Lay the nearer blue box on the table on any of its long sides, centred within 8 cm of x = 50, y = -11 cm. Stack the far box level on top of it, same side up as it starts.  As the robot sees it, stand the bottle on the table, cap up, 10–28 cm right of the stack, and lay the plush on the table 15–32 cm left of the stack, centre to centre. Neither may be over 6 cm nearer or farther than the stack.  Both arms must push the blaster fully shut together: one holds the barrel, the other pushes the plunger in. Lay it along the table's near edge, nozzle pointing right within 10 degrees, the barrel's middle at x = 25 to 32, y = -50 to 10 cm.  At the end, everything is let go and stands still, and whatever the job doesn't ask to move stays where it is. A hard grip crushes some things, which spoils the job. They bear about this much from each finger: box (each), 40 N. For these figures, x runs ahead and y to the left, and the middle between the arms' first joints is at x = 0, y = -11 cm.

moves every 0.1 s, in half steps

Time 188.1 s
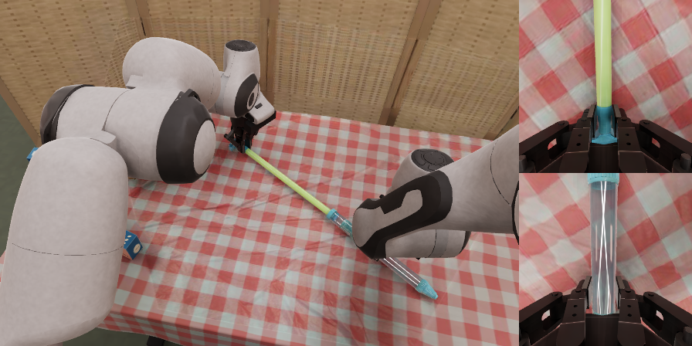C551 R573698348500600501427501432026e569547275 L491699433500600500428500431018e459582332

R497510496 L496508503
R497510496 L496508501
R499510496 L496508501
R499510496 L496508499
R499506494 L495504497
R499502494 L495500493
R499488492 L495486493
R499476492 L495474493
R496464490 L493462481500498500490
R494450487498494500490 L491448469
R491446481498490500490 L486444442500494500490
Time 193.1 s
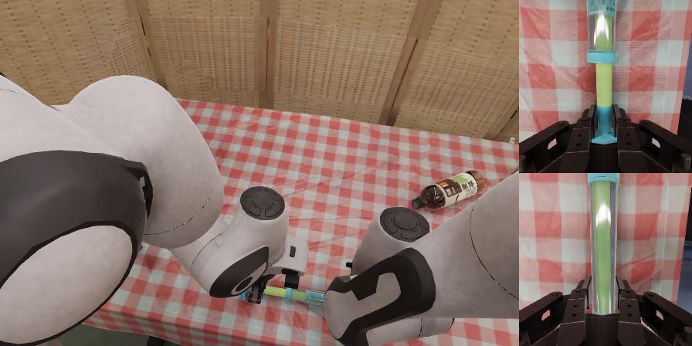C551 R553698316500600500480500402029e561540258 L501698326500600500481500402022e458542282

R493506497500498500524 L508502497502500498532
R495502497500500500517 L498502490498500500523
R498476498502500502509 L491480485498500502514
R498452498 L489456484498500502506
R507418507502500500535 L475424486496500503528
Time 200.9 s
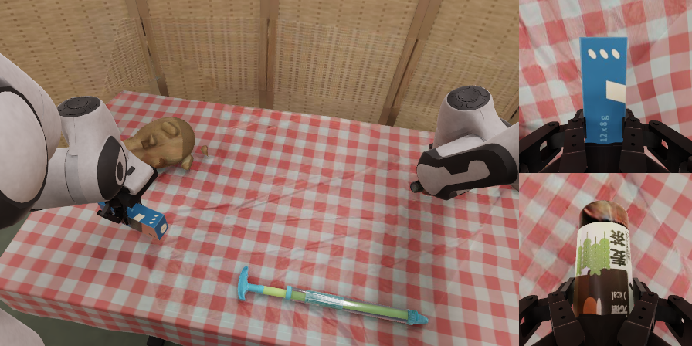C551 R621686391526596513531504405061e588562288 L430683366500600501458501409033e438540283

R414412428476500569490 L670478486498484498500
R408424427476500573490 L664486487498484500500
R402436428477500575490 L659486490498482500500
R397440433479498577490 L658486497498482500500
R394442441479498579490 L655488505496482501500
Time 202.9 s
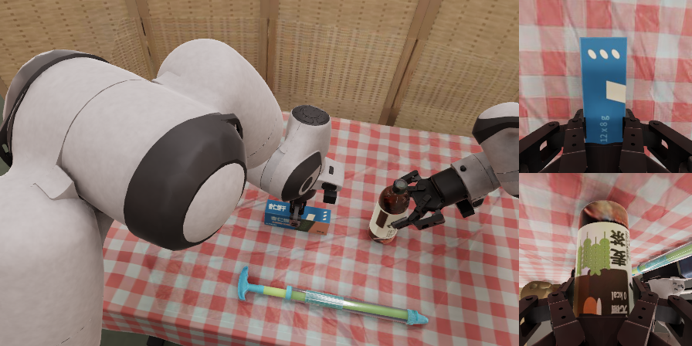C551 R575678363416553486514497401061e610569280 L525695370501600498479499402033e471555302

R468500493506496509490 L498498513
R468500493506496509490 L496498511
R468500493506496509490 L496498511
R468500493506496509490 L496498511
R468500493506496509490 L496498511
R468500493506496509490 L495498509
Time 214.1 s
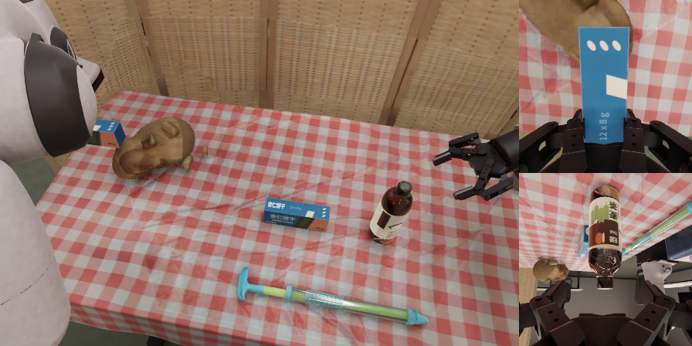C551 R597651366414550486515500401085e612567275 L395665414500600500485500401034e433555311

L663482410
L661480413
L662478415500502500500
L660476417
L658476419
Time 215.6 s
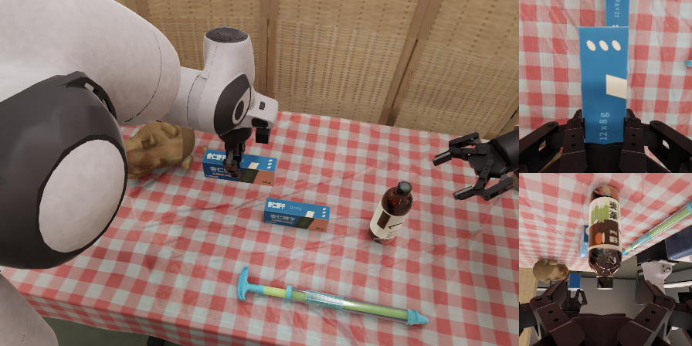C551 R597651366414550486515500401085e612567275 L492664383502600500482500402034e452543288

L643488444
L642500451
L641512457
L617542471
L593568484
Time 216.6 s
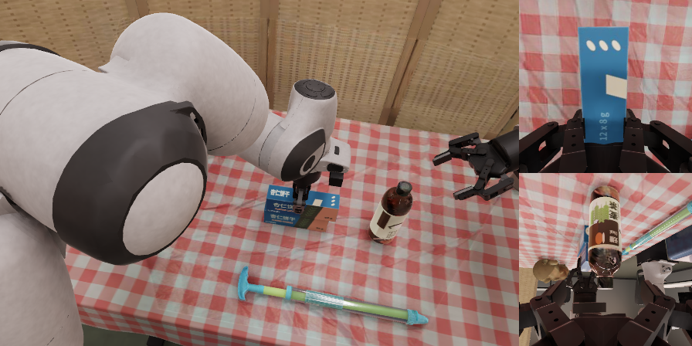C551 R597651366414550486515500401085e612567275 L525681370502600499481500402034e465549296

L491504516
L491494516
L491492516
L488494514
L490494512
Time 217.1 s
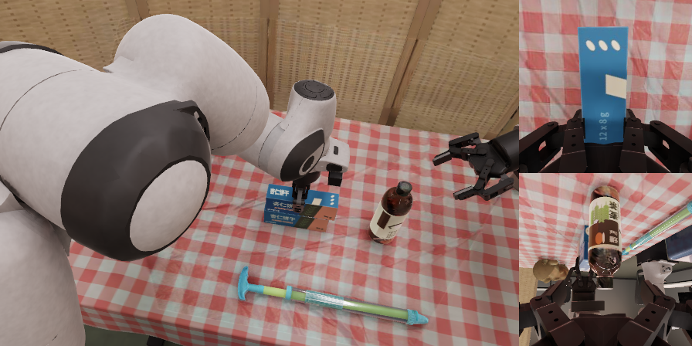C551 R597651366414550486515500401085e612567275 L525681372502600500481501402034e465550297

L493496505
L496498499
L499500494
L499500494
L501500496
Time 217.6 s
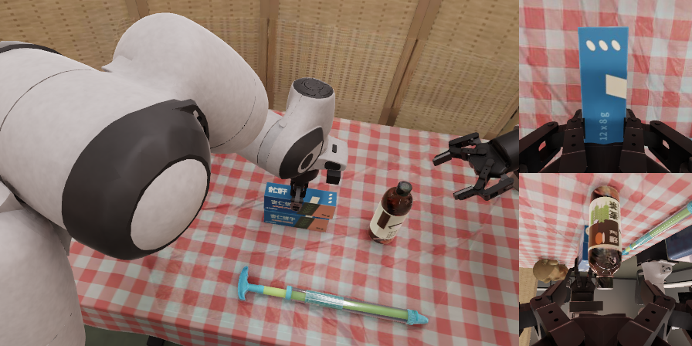C551 R597651366414550486515500401085e612567275 L524681373501600500481500402034e465550297

hold
hold
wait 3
L498504500
L500510500
L500510500500500500533
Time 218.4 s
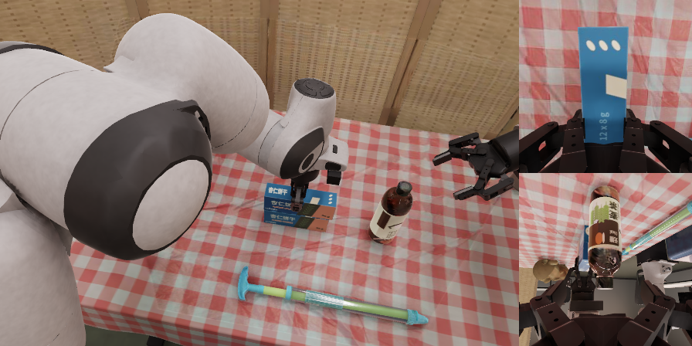C551 R597651366414550486515500401085e612567275 L524681372500600500481500402036e465550297

L500508500500500500533
L502504502500500500530
L502500502502500500522
L502476500502500500513
L500452500500500500505
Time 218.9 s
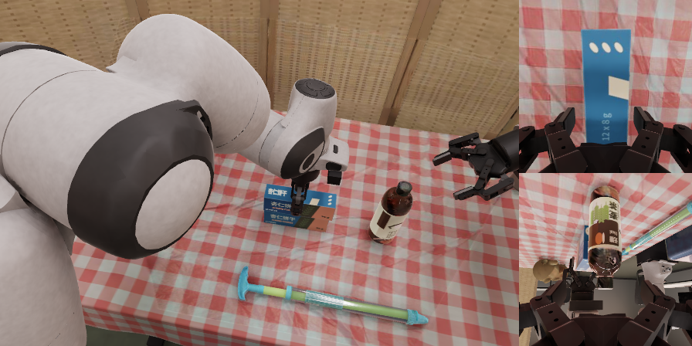C551 R597651366414550486516500401085e612567275 L525681373500600500481500402067e465550297

L483416509500502500517
L464386516500502500518
L424384540500506498515
L390396558500512498506
L359432574499520496500
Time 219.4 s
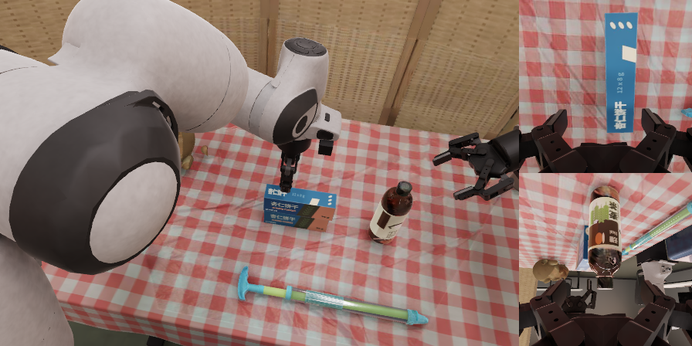C551 R597651366414550486516500401085e612567275 L515664381499600501479500402085e459546292

L346464582497528494500
L346488582495534493500
L352498583492538491500
L361502585492540491500
L366506591494542491500
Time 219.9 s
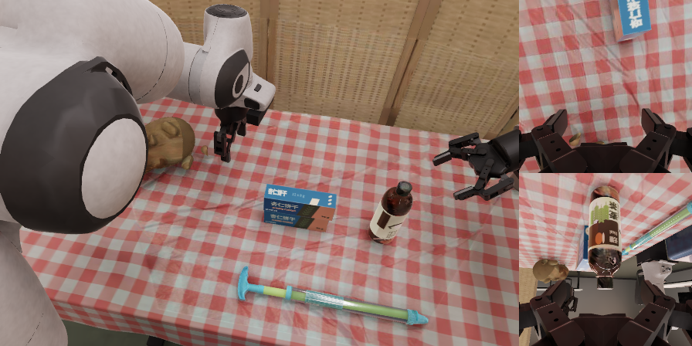C551 R597651366414550486516500401085e612567275 L483660398499600500460499408085e452546296

L369510596494542491500
L369510600494542491500
L368510602494542489500
L368510604494542489500
L367510607494542489500
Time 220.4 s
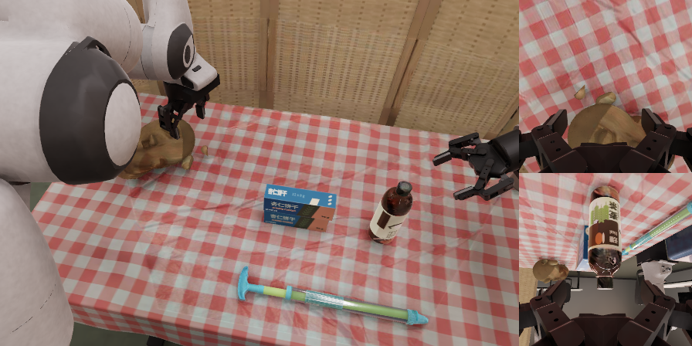C551 R597651366414550486516500401085e612567275 L455661415500600497439498420085e446552307

L367510611494542489500
L368512613496542489500
L368514617496542489500
L370522616498540488500
L371530618498536486500
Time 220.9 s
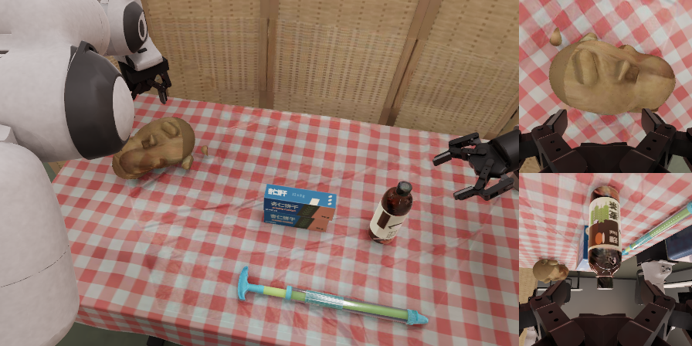C551 R597651366414550486516500401085e612567275 L426662433500600493422496437085e438565322

L392550604498528488500
L413568595500522488500
L453576569502514487500
L484574549502510487500
L504548532502508487500
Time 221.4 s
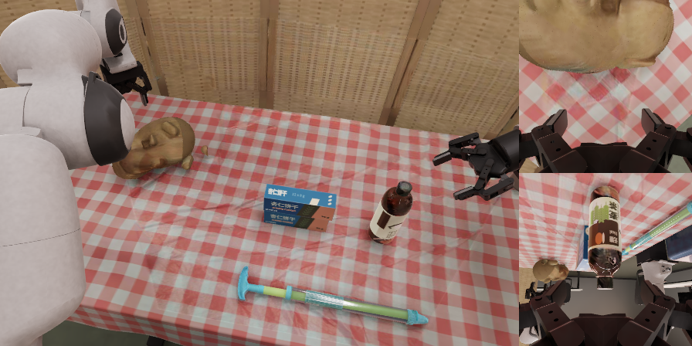C551 R597651366414550486516500401085e612567275 L411674444500600491417495444085e431583334

L510520523502506489500
L509498517504504489500
L506490513504504489500
L506490509504504489500
L505494505502504489500
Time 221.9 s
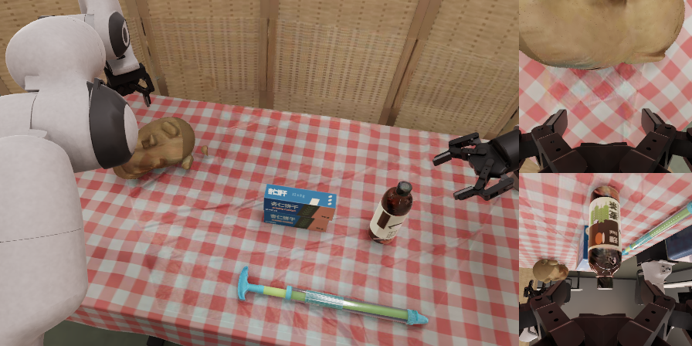C551 R597651366414550486516500401085e612567275 L412675446501600492416496445085e431586335

L505498503502502489500
L502500502501502492500
hold
hold
hold
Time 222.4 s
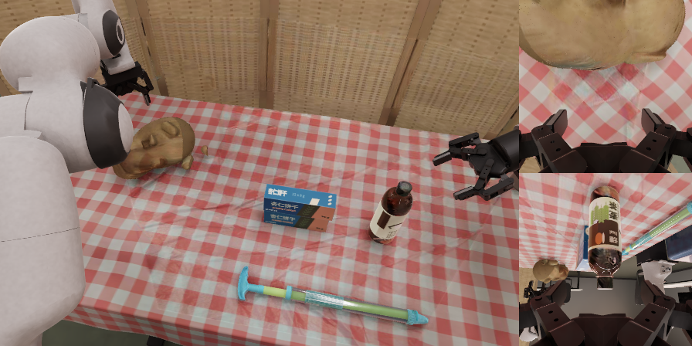C551 R597651366414550486516500401085e612567275 L412675446505600492416500446085e429587335

hold
hold
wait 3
L502524500
L506550499
L512578498
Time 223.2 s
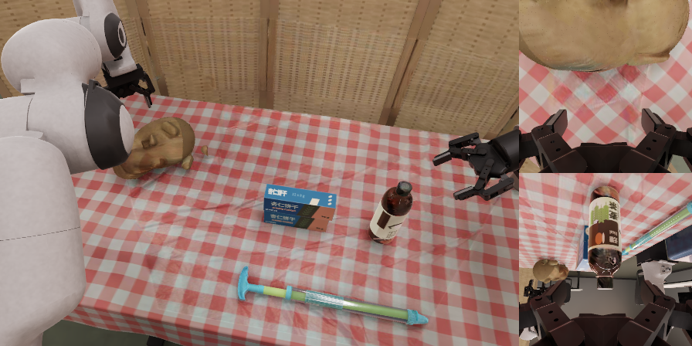C551 R597651366414550486516500401085e612567275 L413678446506599491415500447085e429588336

L516600501
L521602492
L523598482
L532568462
L541538442
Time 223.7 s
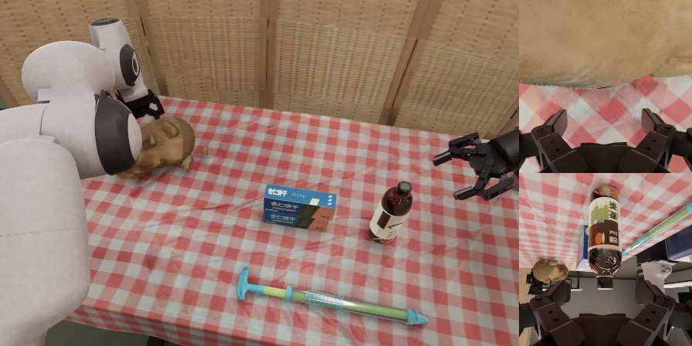C551 R597651366414550486516500401085e612567275 L416696444506599491415500448085e430592337

L545510431505496503500
L549490418
L554478401
L559476386
L561478374
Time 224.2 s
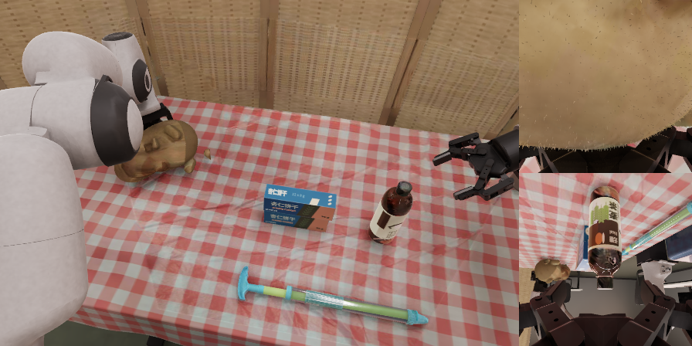C551 R597651366414550486516500401085e612567275 L425699434505599491415500448085e434581333

L564482367
L565484363
L565484363
L565484363
L563484363
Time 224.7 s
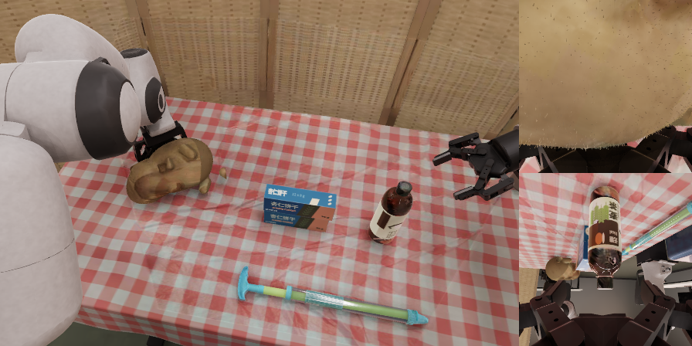C551 R597651366414550486516500401085e612567275 L437698416505599491415500448085e439568325

L555484375
L547484386
L536484404
L530484418
L519486438504496501500
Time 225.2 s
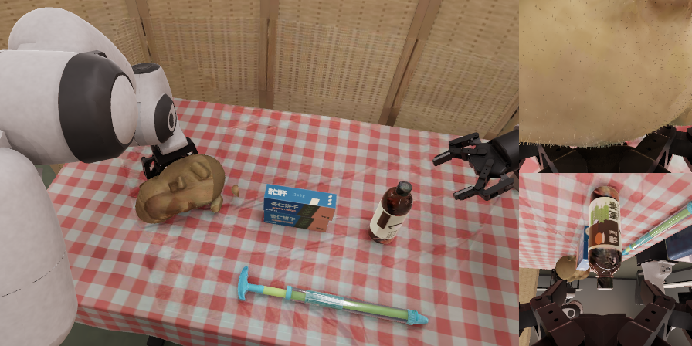C551 R597651366414550486516500401085e612567275 L445698402505599490415499448085e441560317

L510488454
L493482483504496501500
L479474508506496501500
L472452523504496501500
L465430533
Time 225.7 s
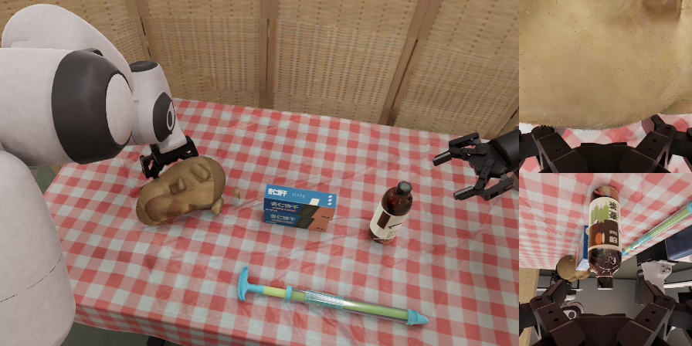C551 R597651366414550486516500401085e612567275 L444694403505600492415500447085e441558315

L468398526
L473372519
L477362508
L480360502
L481384493
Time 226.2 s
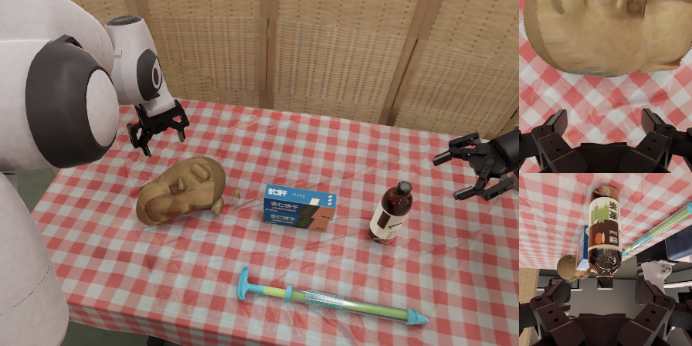C551 R597651366414550486516500401085e612567275 L441672410506600493416501445085e440553310

L482412489
L483450485
L487480482
L486498480
L488502480
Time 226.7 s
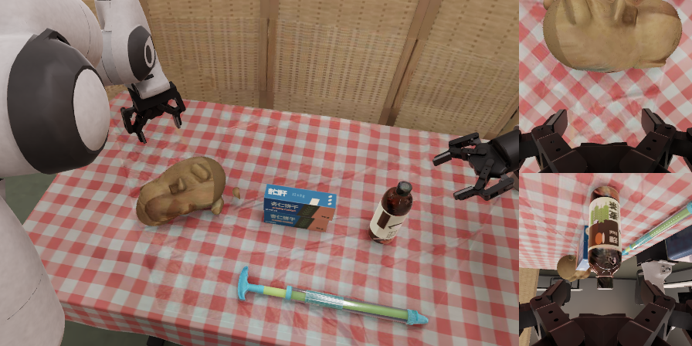C551 R597651366414550486516500401085e612567275 L440663411507600493416502445085e440551306

L486502480
L487502482
L489502482
L493500485
L496498487
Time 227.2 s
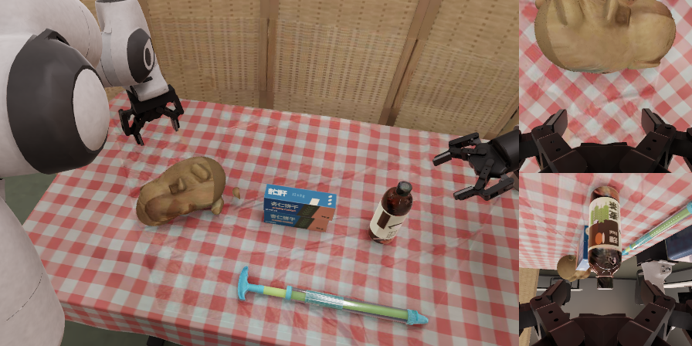C551 R597651366414550486516500401085e612567275 L439664409505600491416499446085e439551306

L499494492
L499494496
L500496500
hold
L501502504
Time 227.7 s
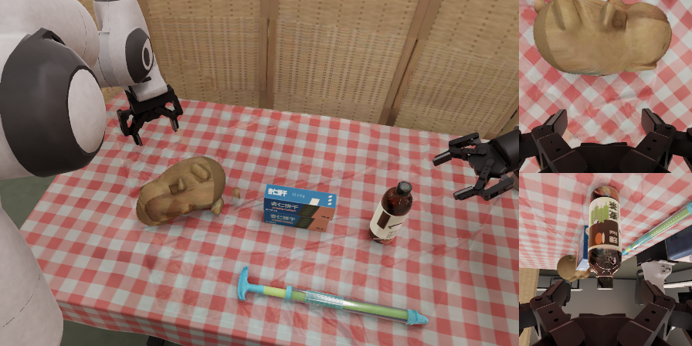C551 R597651366414550486516500401085e612567275 L439663408505600492416499446085e439550304

L501504504
L501504504
L501504504
L501504506
L501502506
L501502504
L501502504
L500502502
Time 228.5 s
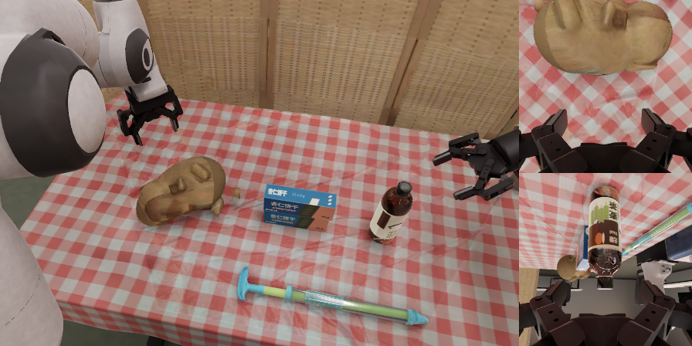C551 R597651366414550486516500401085e612567275 L439663408505600492416500446085e439550304

hold
hold
hold
hold
hold
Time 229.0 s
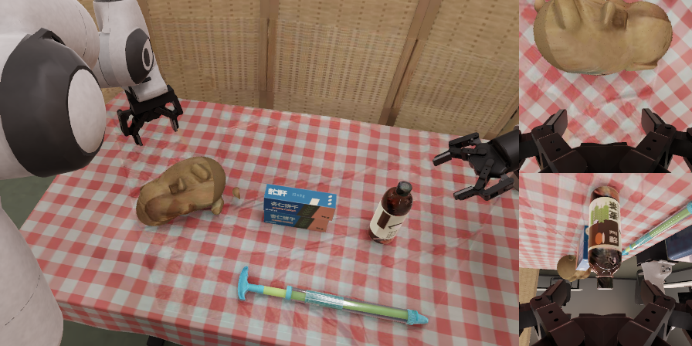C551 R597651366414550486516500401085e612567275 L439663408505600492416500446085e439550304

hold
hold
hold
hold
hold
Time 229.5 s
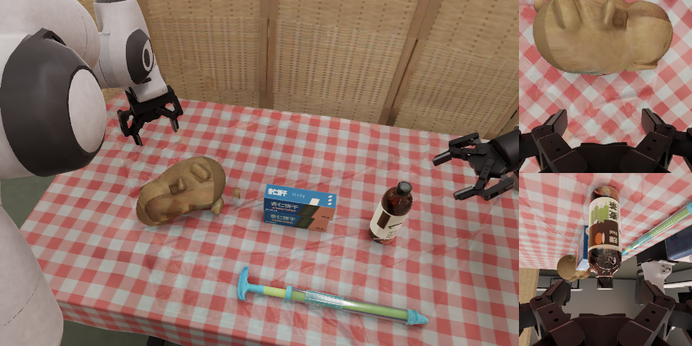C551 R597651366414550486516500401085e612567275 L439664408505600492416500446085e439550305

done
